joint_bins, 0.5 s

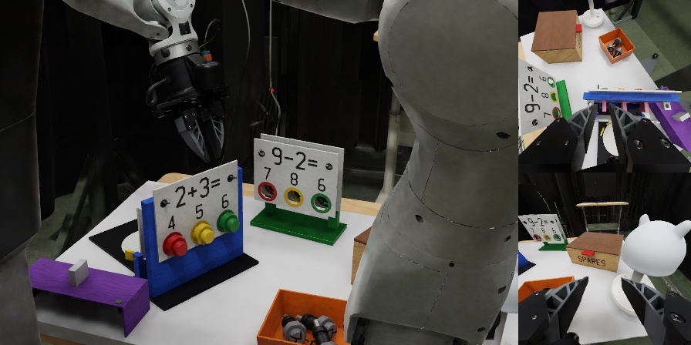R joints -144 -18 73 -95 69 -42 -13, 253 -447 127, 88 -4 -48, -7 -100 -3, 53. L joints 7 -85 28 -49 -42 1 -59, 454 -63 202, -20 -40 -90, -89 45 0, 19. Camera -434 -465 611, 86 30 -42, 33 -94 0

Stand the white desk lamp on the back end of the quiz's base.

141 93 144 200 138 113 227 168 128 128 128 128 128 128 128 61
